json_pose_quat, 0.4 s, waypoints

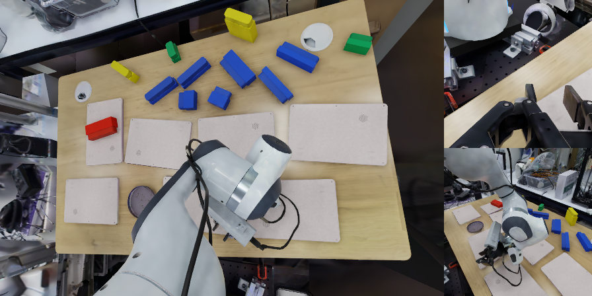R 272 -24 63, -71 46 -53, 55 83 -3, 37. Camera 459 -199 700, 9 28 -95, 7 -96 -28
{"arm": {"position": [0.272, -0.024, 0.063], "rotation": [0.467, -0.260, -0.835, -0.129], "gripper": 0.037}}

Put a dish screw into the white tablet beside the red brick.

{"arm": {"position": [0.310, 0.157, 0.087], "rotation": [0.207, -0.195, -0.955, -0.080]}}
